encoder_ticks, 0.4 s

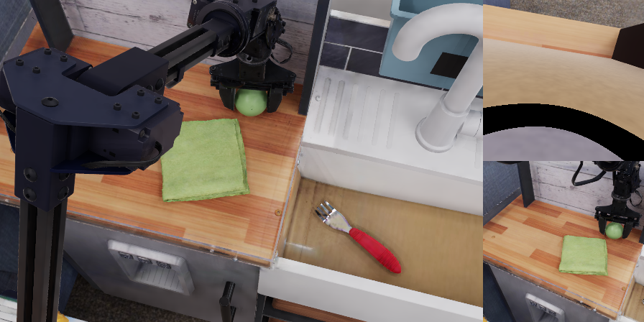R joints -10 33 -1 2 57 -23, 385 -64 161, 0 1 -100, 20 -98 -1, 41. Camera 22 -165 744, 43 13 -90, 30 -95 0
1936,2422,2035,2071,2700,1790,41

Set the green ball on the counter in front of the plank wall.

1941,2415,2039,2072,2701,1797,25
